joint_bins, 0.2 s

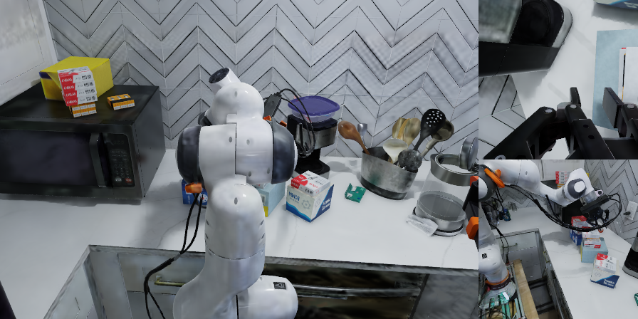R joints 2 -3 -6 -114 -34 131 -42, 631 -126 223, 33 -45 -83, -72 44 -53, 29. Camera -502 21 835, 86 -5 -51, -5 -100 1

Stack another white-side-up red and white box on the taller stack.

127 91 140 87 84 140 177 131
